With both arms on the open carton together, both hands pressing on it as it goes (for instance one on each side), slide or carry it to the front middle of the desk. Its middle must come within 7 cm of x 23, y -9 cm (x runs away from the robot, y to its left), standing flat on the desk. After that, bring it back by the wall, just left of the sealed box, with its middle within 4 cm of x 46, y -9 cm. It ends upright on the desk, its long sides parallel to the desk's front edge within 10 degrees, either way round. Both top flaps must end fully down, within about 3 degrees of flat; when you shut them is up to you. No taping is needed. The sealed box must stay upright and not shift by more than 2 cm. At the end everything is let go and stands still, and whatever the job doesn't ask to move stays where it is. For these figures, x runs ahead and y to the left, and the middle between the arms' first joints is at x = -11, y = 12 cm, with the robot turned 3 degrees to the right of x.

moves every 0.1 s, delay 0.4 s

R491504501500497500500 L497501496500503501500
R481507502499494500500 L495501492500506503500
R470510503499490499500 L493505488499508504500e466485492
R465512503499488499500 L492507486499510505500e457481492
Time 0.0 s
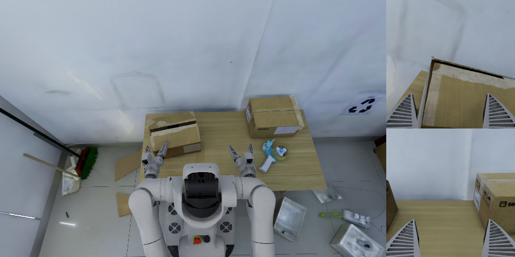C561 R563800387495538592600501504119e549746226 L437796387500536593595470512119e451747224

R470511503499490499500 L495507488499509505500
R470511503499491499500 L498510490499509504500
R466512503499489499500 L496513491499510505500e472492501
R465513503498488499500 L495515491499510505500e470494503
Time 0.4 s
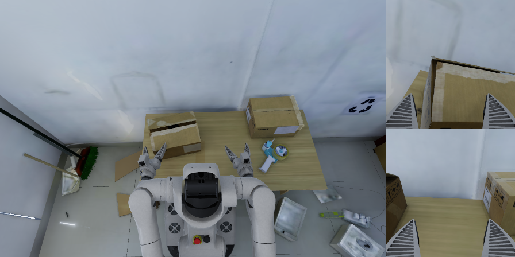C561 R553803388485539591599501516119e552748227 L433797383507537593597475503119e444743222

R465513504498488499500 L498516493500511505500
R464513504499488499500 L498518495500511505500
R465513504499489499500 L497518497499511505500
R465513504499489499500 L498518498499511506500
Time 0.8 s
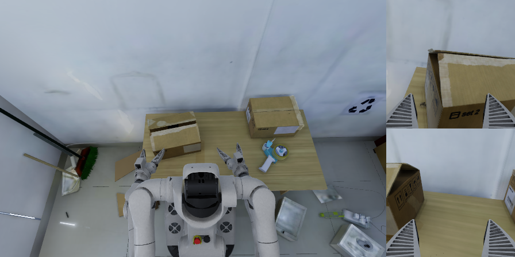C561 R541808388473541587596500529119e558754229 L432802379516539590598482490119e433740222

R464513504499488499500 L500518499500511506500
R465512504499488499500 L499518500500510506500
R467512504499488499500 L499518501500510506500
R470511504499490499500 L499516501500510505500
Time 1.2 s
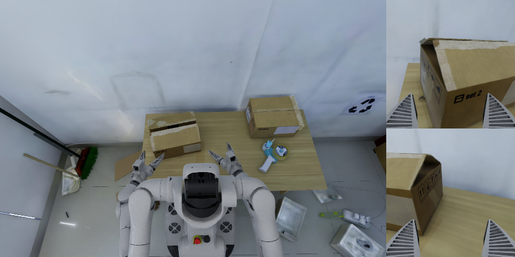C561 R526813389461543581590500544119e564762235 L431809377527542587596488476119e423741225

R475509504500491499500 L499513501500508505500
R480507503500493499500 L499510502500506504500
R487505502500495499500 L500506501500504503500
R489504502500496499500 L499506501500504502500
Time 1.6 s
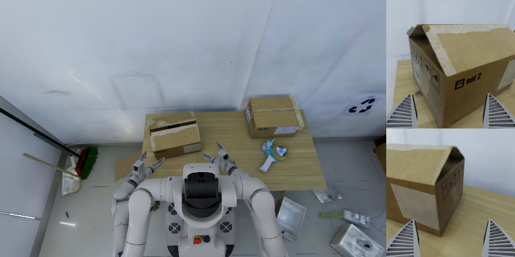C561 R513819390449545573582501557119e569769242 L431816376536545582593494463119e416744229

R490505501499496499500 L499506501500504502500
R490504501499497499500 L499505501500503502500
R492503501500497500500 L499503501500502502500
R494503501 L499503500500502502500
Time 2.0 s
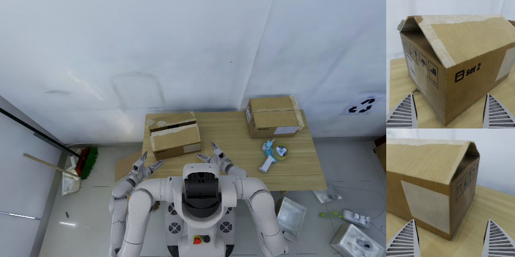C561 R506821390444545569578500563119e572774247 L432820376540547579590497457119e412745232

R495502501500498500500 L499503500
R493501501 L499503500500502502500
R493502500500498500500 L499503500
R494502500 L499503501500502501500
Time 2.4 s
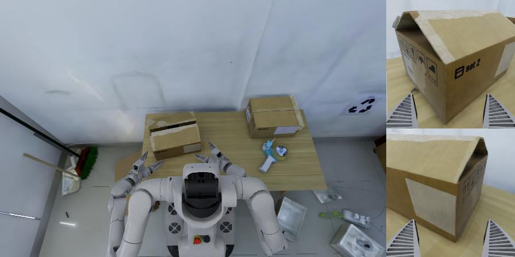C561 R504823390442546567575500566119e573776250 L431821376541548578589498454119e410746233

R497501500
hold
hold
hold
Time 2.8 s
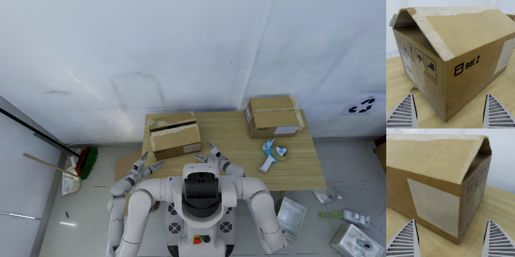C561 R501823391440546565574501567119e573777251 L431823376542548577588499452119e409746234

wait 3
R495501504 L504500506
R489501508 L507500512
R484499515 L513500519
R481498519 L515500523
R485497517 L513499520
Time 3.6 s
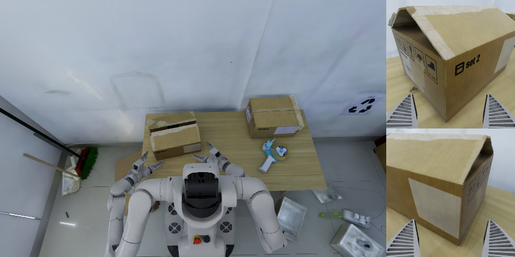C561 R500823391440546565574501568119e572778253 L431823377542548577587500451119e408748235

R490497514 L510499515
R492498510 L508500511
R492498508 L508500509
R493498506 L508500507
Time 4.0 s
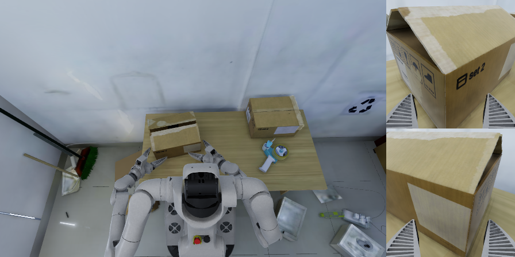C561 R493823396440547565573501568119e570782258 L436822385542548577587500451119e406751239

R494499505 L508500505
R494498503 L508500504
R494497501 L510499503
R492496500 L512497502
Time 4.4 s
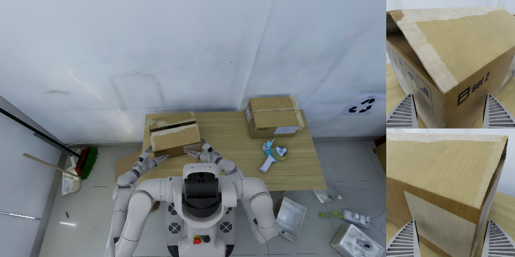C561 R490823398440546565573501568119e568785262 L438822389542548577587500451119e405754242

R490494498 L514495501
R493492496 L516493499
R497490495 L518492498501503498500
R502488493 L522490496501503498500
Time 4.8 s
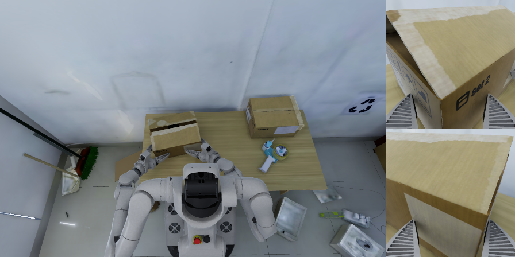C561 R489823399441547566574499567120e567785263 L439822390541549577588501453120e404755242

R505488491 L526488495501503498500
R510490488500500502500 L530490493501503498500
R514492485 L534493492501504498500
R520493483500500503500 L539493491500504498500
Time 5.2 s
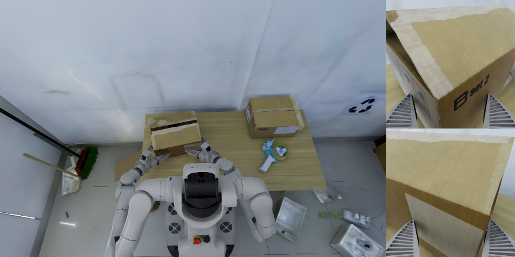C561 R491822399442548566575499566120e567785262 L441821390541550577588502452121e405755242

R523493482500500503500 L542492490500504498500
R523494480499501502500 L543493489501504498500
R523495480 L542493489501504498500
R524494481500501503500 L543492490501504498500
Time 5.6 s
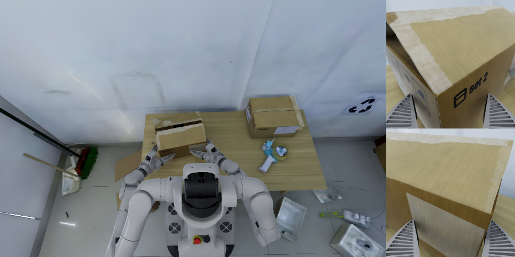C561 R501820396444548568576498564120e570781256 L451820388543550576587501450121e405754241

R524494481 L543492490500504498500
R524495480500501503500 L543492489500504498500
R524495481 L543492489501504498500
R524494482500501502500 L542492489501504498500
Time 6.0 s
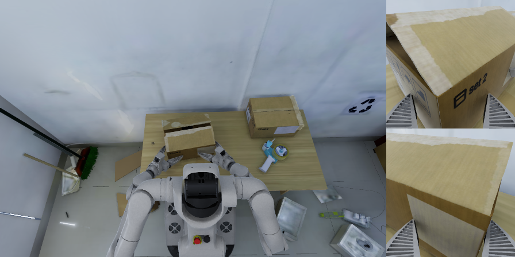C561 R515820391446548569579498562120e573774247 L464820384545550574585502447121e406754241

R524494482500501502500 L542492489500504498500
R524494482500501503500 L542492489500504498500
R525494483500501503500 L542491490501504497500
R525494484500501503500 L542491490501504497500
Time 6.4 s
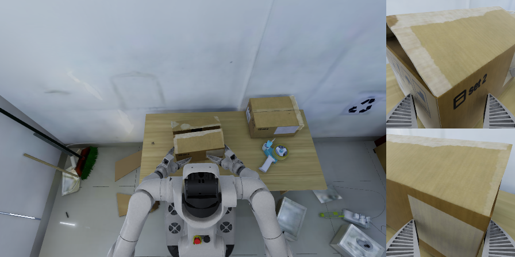C561 R529819386449548571580498559120e573766239 L478820381548550572583502444121e406756242

R525494484500501503500 L542491490501504498500
R525493484501501502500 L541491490500504498500
R525493484501501502500 L541490491500504498500
R524493485501501502500 L540490491501504498500
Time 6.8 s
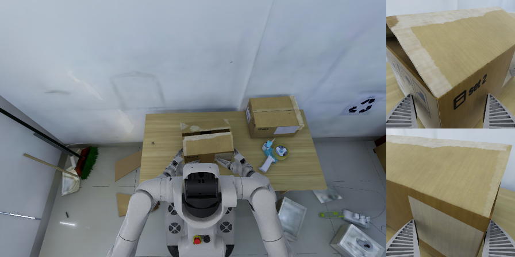C561 R542819380451548573582499557120e573759234 L492819377551550571581501441121e407760244

R521493487501501502500 L537491491501503497500
R512494490 L528492493500503497500
R508494492501500502500 L524493494500503498500
R508493493 L523492495500502498500
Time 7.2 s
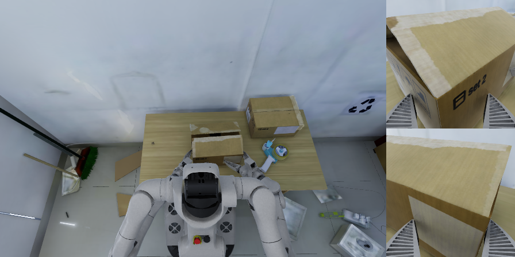C561 R556819375453548574584499554120e572755231 L505819374553550569578502438121e408765248

R507493494 L523492494500502497500e510508501
R501494496 L517492496501502497500
R500495497501500502500 L516494495500502497500
R501496497 L516494495500502497500
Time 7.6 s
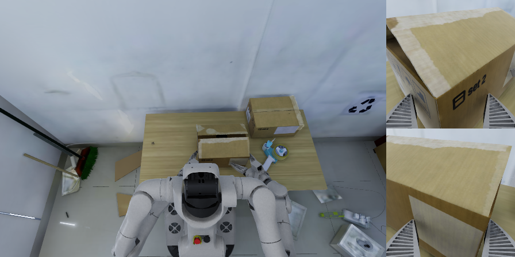C561 R564818372455548575586499552120e571753230 L513818372554550567577502436121e410769251

R501496498 L516495495
R498495498 L513496496
R497495500 L509496497
R497496501 L505497497
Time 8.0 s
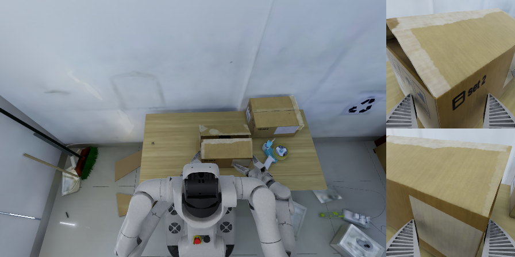C561 R567819370456548576586500551120e571753230 L516818371555550567577502436121e412770251

R498497501 L504497497
R499497502 L503498497
R499497502 L503499497
R499496502 L503499497
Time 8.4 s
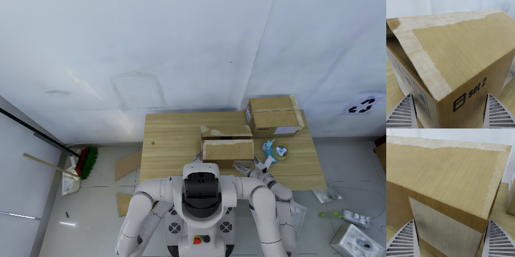C561 R568820369455548575586500551120e572753230 L517819371555549567576502435120e413771251

R499496501 L503499497
R498496501 L503499497
R498496501 L503499498
R499496501 L503499498
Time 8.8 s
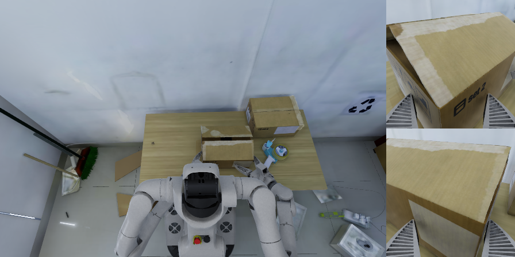C561 R568820370454547575586500552120e572753230 L517818371556548567576501435120e412770251

R499497501 L503500498
R499498501 L503500498
R499498501 L503499498
R499498501 L503499498
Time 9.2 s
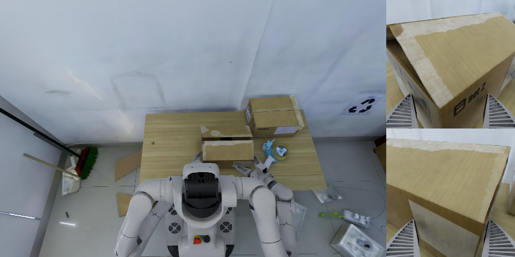C561 R568819370454547575586501552120e572753230 L517818371556548567576501435120e412770251

R498497504 L502498502
R498496507 L501497506500501500500
R497496512 L500496510
R497496515 L500496512
R497495521 L500495518
R497496525 L500495523
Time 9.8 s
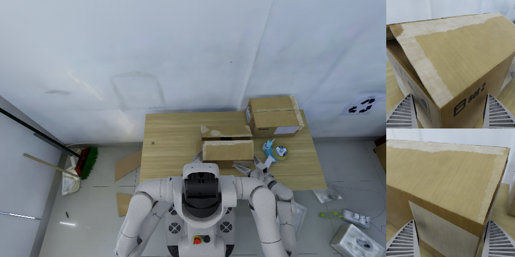C561 R568819371454547575586500552120e573754231 L517818372557549567576501435120e413771252

R496495531 L500495529
R496495534 L500495533
R496494536 L500495534500499499500
R496494536 L500495535
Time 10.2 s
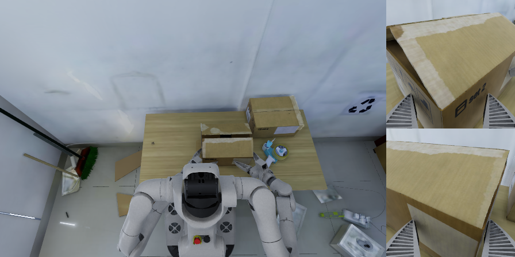C561 R568818377454547575586500552120e576758235 L517818378557549566575501434120e414776257

R496495537501499500500 L500496534
R496496537 L500496534
R497496536 L501496534500499499500
R497497536500499500500 L502498535
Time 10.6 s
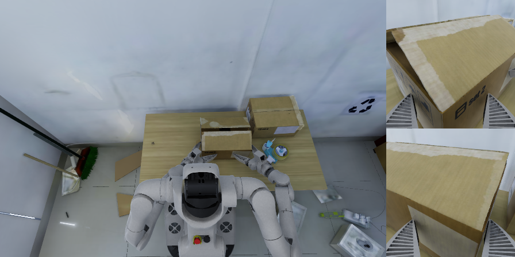C561 R567817390454547575586500552120e583766244 L516817390557549567576501435120e418783267

R498497536 L502498534
R498497533 L502497531
R498497522 L502497520
R498498519501499501500 L502497516500499500500
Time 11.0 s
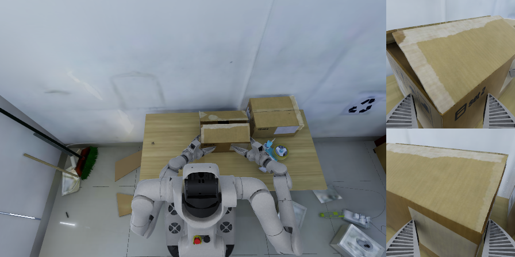C561 R566817403454548575585500553120e588773255 L515816404556549567577500436120e421788279

R498499518 L503499515
R498498517 L503499515
R498498513 L502500511
R497500511 L501499507
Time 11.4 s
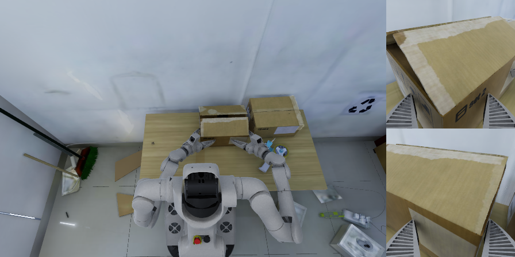C561 R566817413453547574585500553120e592778265 L515816413555548568577501436120e423791288

R497500509 L501499505
R498500508 L502499504
R499500506 L503499504
R499501506 L503500504
